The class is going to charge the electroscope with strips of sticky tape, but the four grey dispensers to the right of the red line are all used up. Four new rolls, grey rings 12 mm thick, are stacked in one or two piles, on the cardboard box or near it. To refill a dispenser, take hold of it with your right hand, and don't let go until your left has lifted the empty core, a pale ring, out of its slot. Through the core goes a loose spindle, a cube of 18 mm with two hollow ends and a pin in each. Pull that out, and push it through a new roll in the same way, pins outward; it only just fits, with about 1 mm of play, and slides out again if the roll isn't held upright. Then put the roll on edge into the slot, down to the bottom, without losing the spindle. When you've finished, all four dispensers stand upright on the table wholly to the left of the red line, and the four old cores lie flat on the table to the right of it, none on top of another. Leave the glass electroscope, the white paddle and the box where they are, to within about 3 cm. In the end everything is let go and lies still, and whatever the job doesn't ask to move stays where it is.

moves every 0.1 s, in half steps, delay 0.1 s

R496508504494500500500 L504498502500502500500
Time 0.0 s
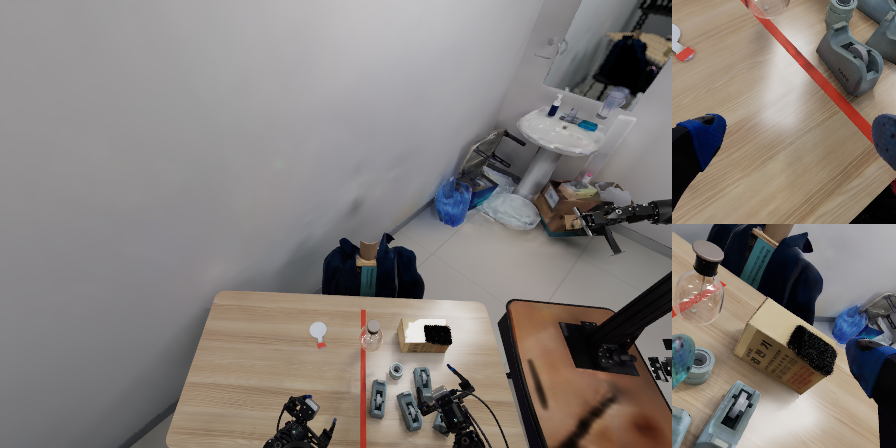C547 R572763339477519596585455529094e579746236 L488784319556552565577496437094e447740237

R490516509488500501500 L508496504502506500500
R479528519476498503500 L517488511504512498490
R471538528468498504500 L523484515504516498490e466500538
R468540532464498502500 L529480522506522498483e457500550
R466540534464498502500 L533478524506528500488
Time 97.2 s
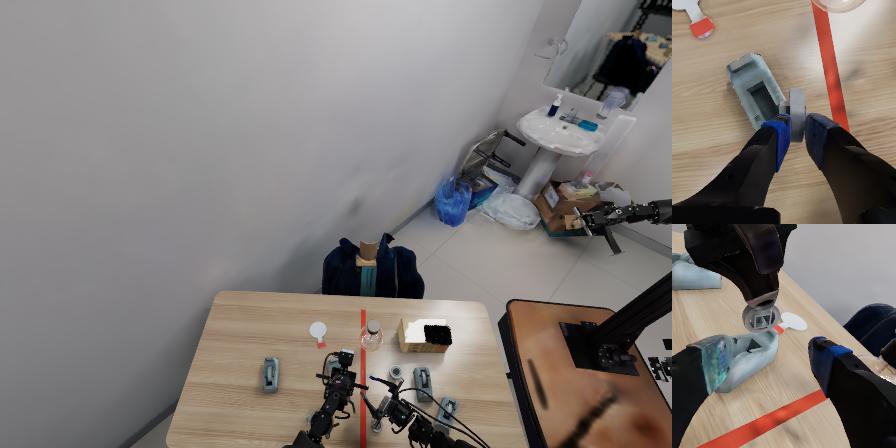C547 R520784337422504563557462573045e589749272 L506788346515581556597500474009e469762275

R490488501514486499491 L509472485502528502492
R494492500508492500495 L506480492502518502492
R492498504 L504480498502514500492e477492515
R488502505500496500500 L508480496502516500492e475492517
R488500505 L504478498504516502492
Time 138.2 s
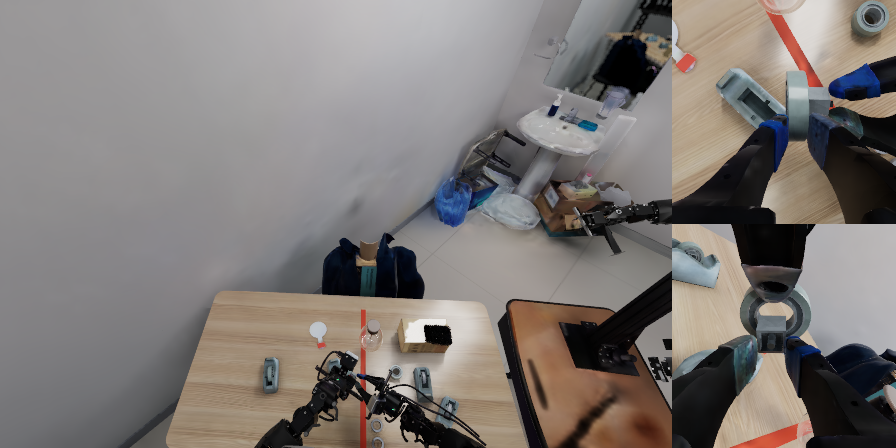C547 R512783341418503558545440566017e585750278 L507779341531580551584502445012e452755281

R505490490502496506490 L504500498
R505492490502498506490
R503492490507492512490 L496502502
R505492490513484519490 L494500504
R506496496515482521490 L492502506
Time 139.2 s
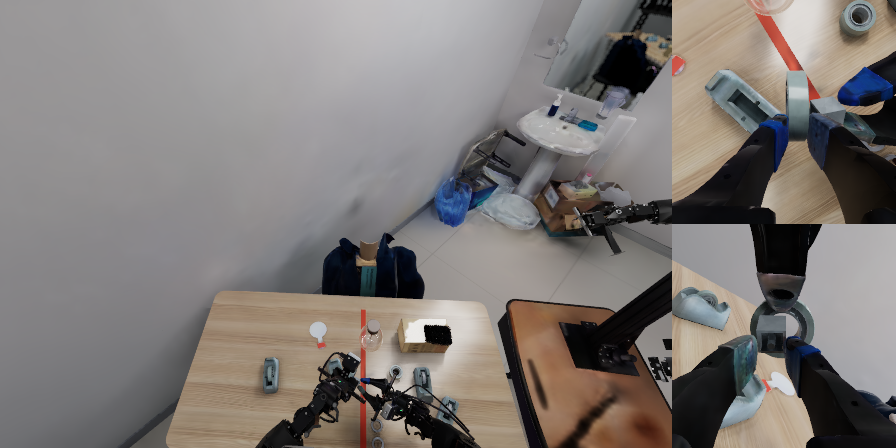C547 R515782337411479540544439567017e578753283 L509779340533580549582500443012e453756281

R502498504 L496500502
R500498502
R500496502
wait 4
R498496504
R496494508500502502490
R493496510
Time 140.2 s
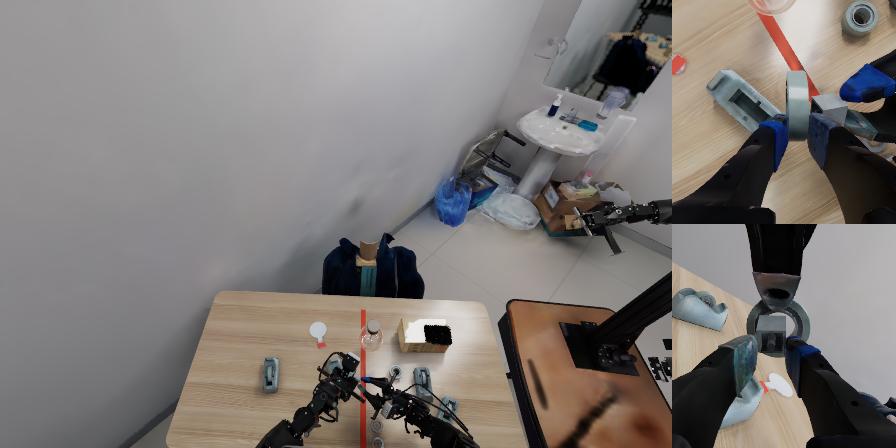C547 R515781338411478540544439566017e577753283 L508779340533580550583500444012e453756281

R488498509
R488500509
R490502509 L504500498
R492504508498502498490 L506500496
R492504508498504496490 L506500496
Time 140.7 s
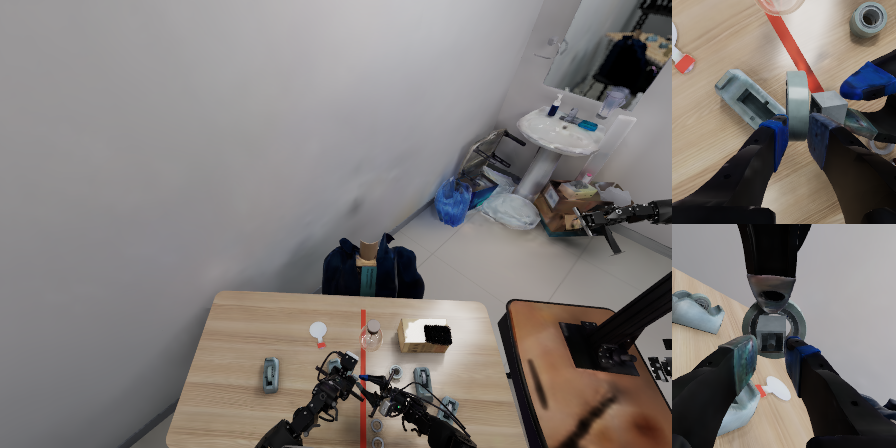C547 R513781340411477540545440566017e577753284 L507779341531580551584502445012e452755281

R492504508491512486490 L506500496
R492502506485520479490 L508500496
R492492496485522475490 L506500498
R492492494485522475490 L508500496
R492492496491512486490 L508498496
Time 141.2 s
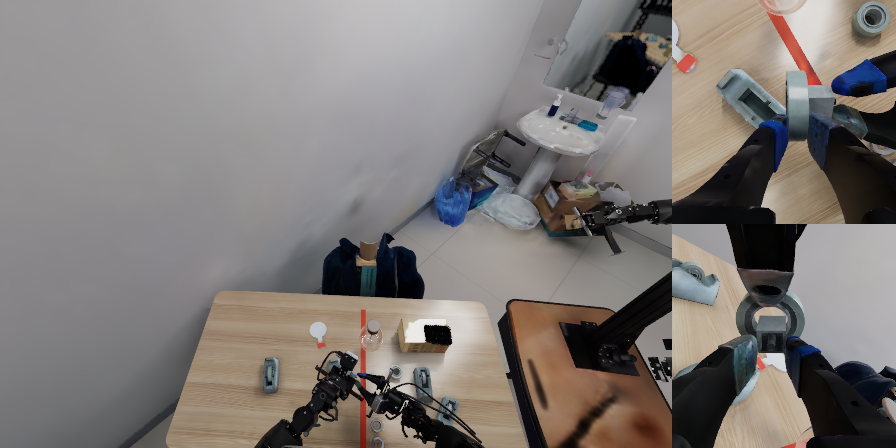C547 R512781342416496554545440566017e583751280 L507779341531580551584502446012e452755281

R492494498 L508498496
R492496500 L506500496
R492496500 L506500496
R492496500 L506500496
R492496500 L504500496
R492496500 L504500496
R492496500 L504500496
R492496500 L504500496
R492496500 L504500496
R492496500 L504500496
R492496500 L504500496
R492496500 L504500496
R492496500 L504500498
R492496500 L504500496
R496496498 L504500496
R500496494 L504500496
R504496492 L504500496
R507496490502498502490
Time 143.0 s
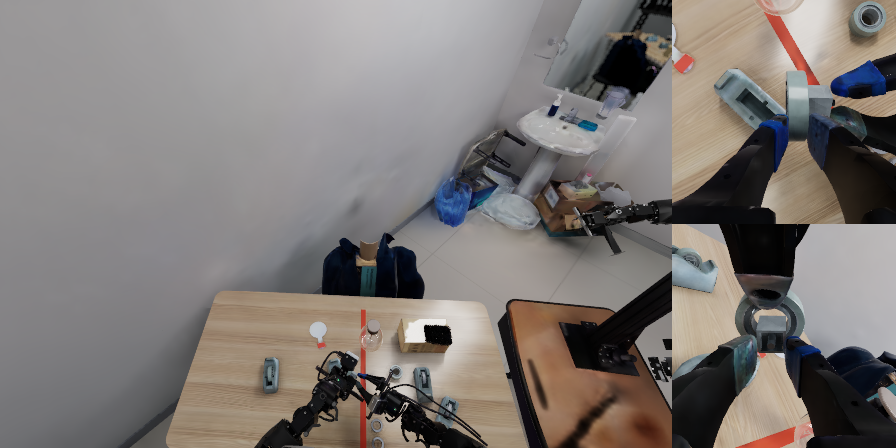C547 R513781341418501557545440566017e586750278 L507779341532580551584502445012e452755281

R507498490
R507498490507490510490 L496502504
R507498490511484517490 L492502506
R506500496515482521490 L488502509
R504500498515480523490 L485500513504494504490
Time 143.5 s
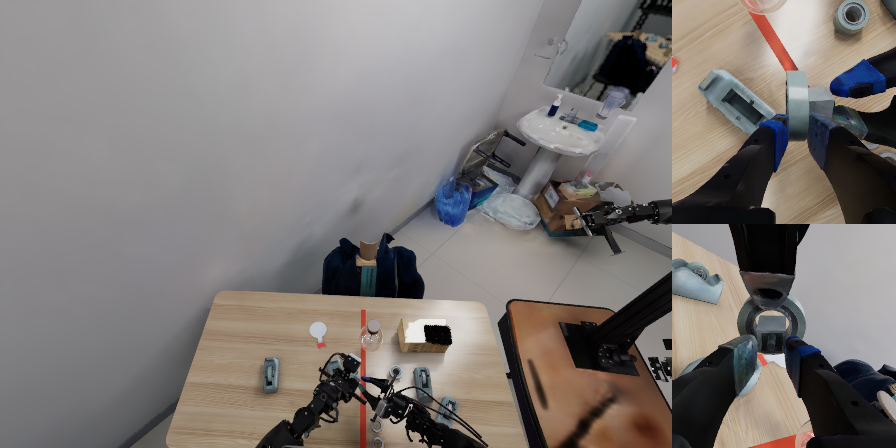C547 R516781339414491551545440566017e585750279 L510779339535580548582499442012e453756281

R500498498513484517490 L485500513504496504490
R498498498509488512490 L490500507
R498502502502494506490 L496500504
R502504504 L496500502
hold
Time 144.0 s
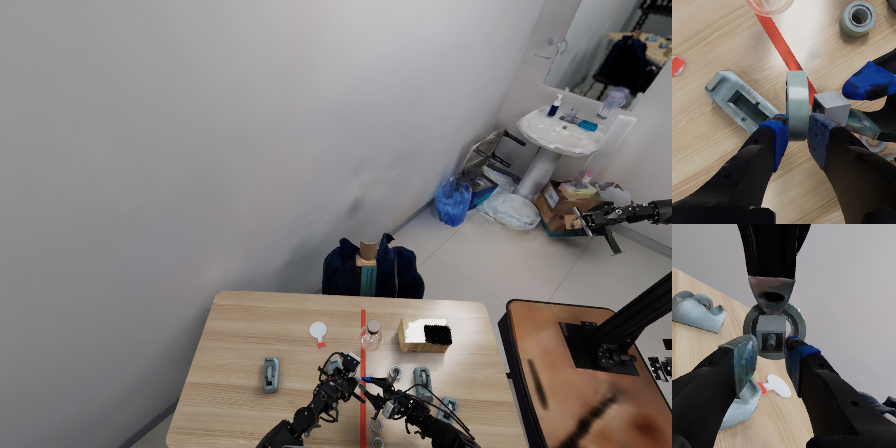C547 R516780338411477540545440566017e578753283 L509779340534580550582500443012e453756281

hold
hold
hold
R494502504502502500490
R490502509
R486500509
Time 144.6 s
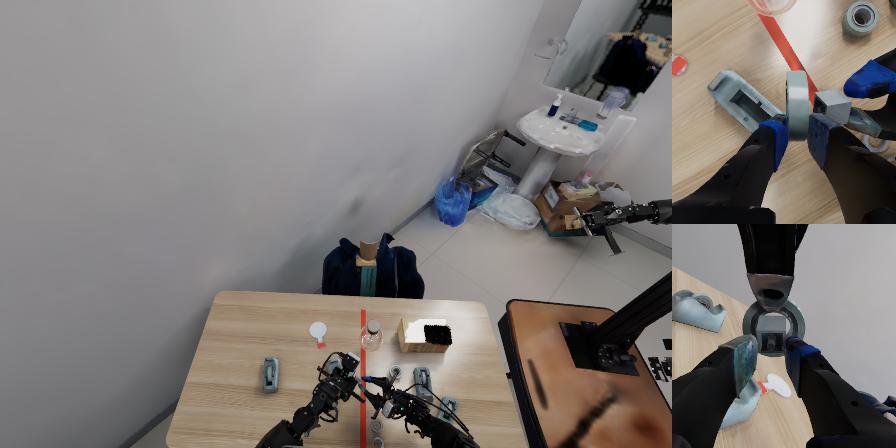C547 R515781339411477540545440566017e577753283 L508779340533580550583501444012e452756281

R488500509
R490500509 L504500498
R490502509 L504500498
R490502509500502498490 L504502496
R492502508498504496490 L504500496
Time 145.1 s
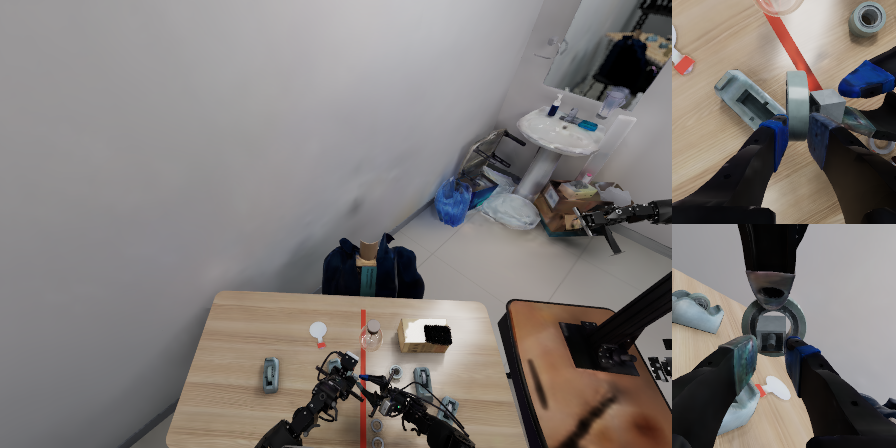C547 R514781340412477540546440566017e576754284 L507779341532580551583502445012e452755281

R492500506491512486490 L506500496
R492498502487518479490 L504500498
R492494498485522477490 L506500496
R492492496483524475490 L508500494
R492492496489516485490 L508498494
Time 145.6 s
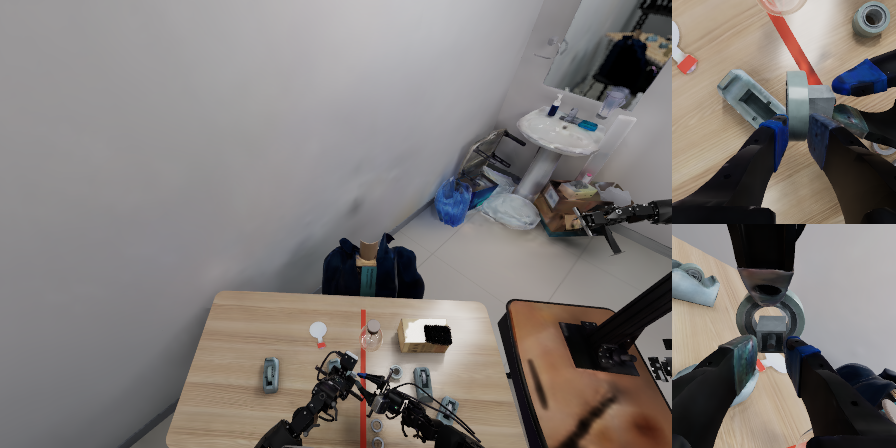C547 R512781342416495554545439565017e582752280 L506779341531580552584503445012e452755281

R492494498498506496490 L508498494
R494496500 L508500496
R492496500 L508500496
R492498500 L508500496
R494498500 L506500496
R494496500 L506500496
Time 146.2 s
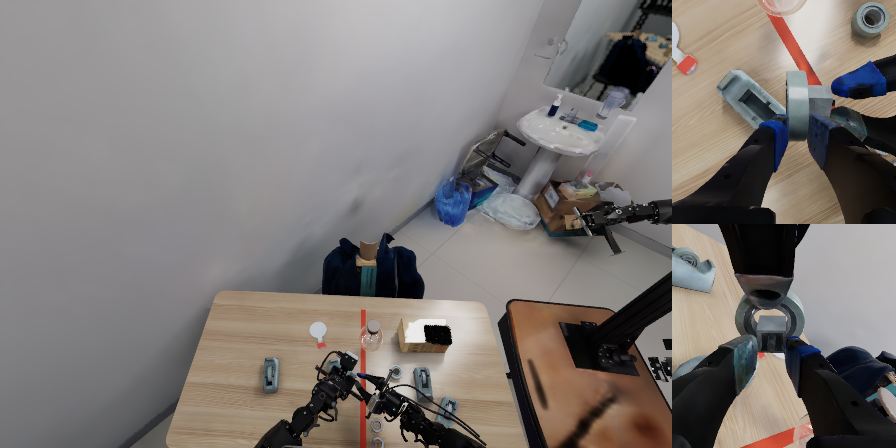C547 R512781342419500558546440565017e585750278 L507779341531580552584503445012e452755281

R494496500 L506500496
R492498500 L506500496
R492498500 L506500496
R494496500 L506500496
R494496500 L506500496
R494496500 L506500496
R494498500 L506500496
R492498500 L506500496
R496496498 L506500496
R500496496 L506500496
R506496492500498502490 L506500496
R507498490 L504500498
R507498490502498502490
R507498490507492510490
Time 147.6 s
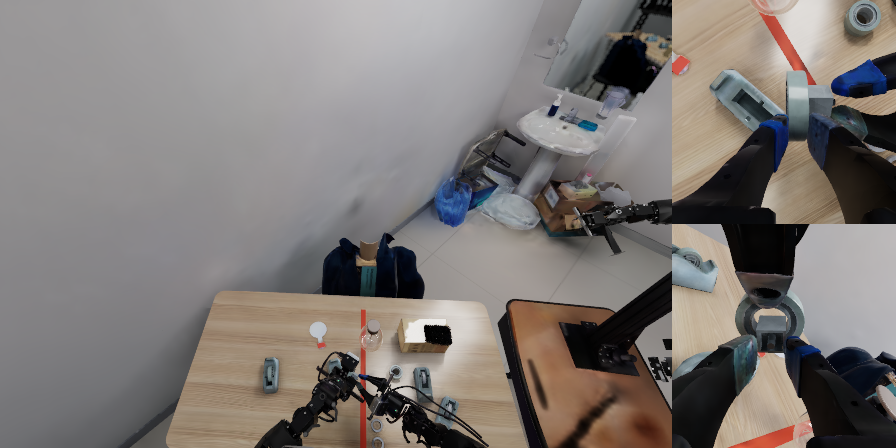C547 R514781340418500557545439565017e586750278 L508779340533580550583501444012e452755281

R508498492511486517490 L496500504
R506500494513482521490 L492502506
R504500498515478523490 L487500511502494504490
R502498498513482517490 L488500509502494504490
R498498500509490512490 L490500509
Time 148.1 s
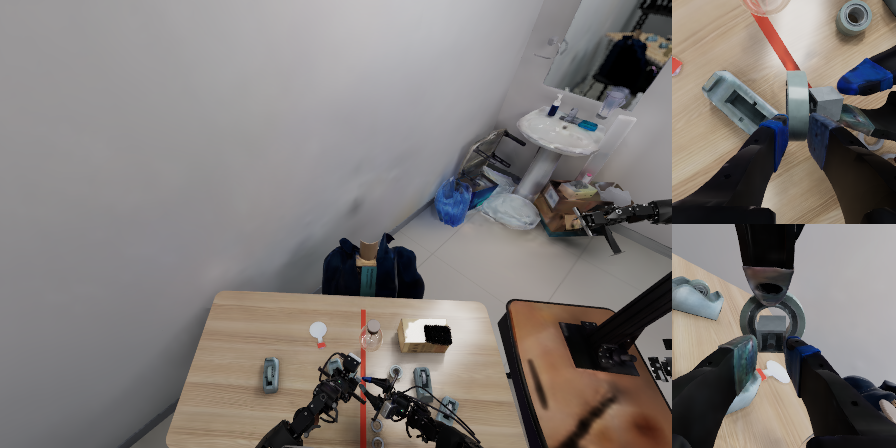C547 R516781338412481544546440566017e581752281 L509779339534580549582500443012e453756281

R500500502504496506490 L496500504
R500504502 L496500502
hold
hold
hold
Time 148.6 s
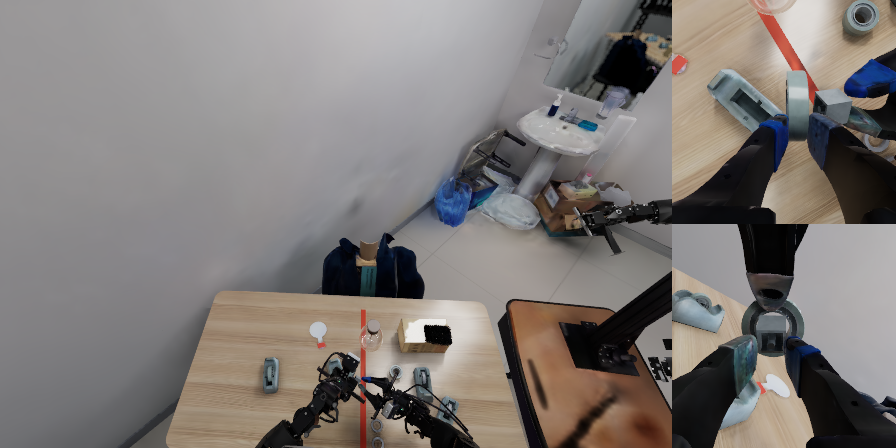C547 R516781338412477540546440565017e577753283 L508779340533580550583501444012e452755281

hold
R506500498 L488512493500504498490
R510500493 L477524485502508498490
R515500489 L458542472502510500490
R519500487 L452554465500512498490
R521502485 L448556461498512500490
